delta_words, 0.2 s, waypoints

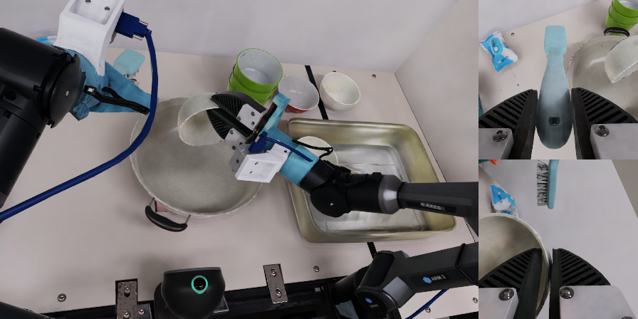R 121 513 447, -80 7 60, 13 -95 29, 9. L -54 435 373, 14 73 67, 98 0 -20, 30. Camera 734, 25 80 54, 95 -30 0

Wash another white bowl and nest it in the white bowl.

R right 7 up 4 near 8 tipaway 4 tipleft 1 close 9 L left 2 up 1 away 3 tipaway 1 ccw 1 close 30
